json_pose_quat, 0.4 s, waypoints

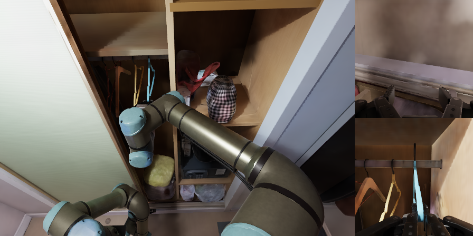R 472 81 1462, 100 1 -4, 1 -100 0, 9. L 341 218 249, 25 -31 -92, -2 94 -33, 70. Camera -122 -42 1962, 69 0 -73, -3 -100 -2
{"right": {"position": [0.472, 0.081, 1.462], "rotation": [0.002, -0.722, -0.002, -0.692], "gripper": 0.009}, "left": {"position": [0.341, 0.218, 0.249], "rotation": [0.123, -0.032, 0.978, -0.163], "gripper": 0.070}}

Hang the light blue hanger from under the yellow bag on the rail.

{"right": {"position": [0.496, 0.081, 1.459], "rotation": [0.001, -0.722, -0.002, -0.692], "gripper": 0.000}, "left": {"rotation": [0.124, -0.032, 0.978, -0.163]}}
